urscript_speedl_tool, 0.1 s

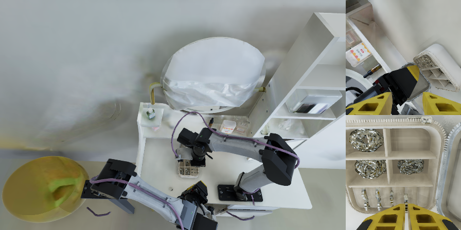R 127 840 314, -3 100 1, 4 -1 100, 2. L 121 778 189, 36 52 77, -61 76 -23, 30. Camera 896, 2 82 57, 100 -3 0

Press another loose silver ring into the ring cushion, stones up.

speedl(in_tool([-0.005, 0.002, 0.015, 0.03, -0.07, -0.01]), a=5) # right
rq_move(254) # right
speedl(in_tool([0.003, 0.003, 0.001, 0.00, 0.00, 0.00]), a=5) # left
rq_move(170) # left
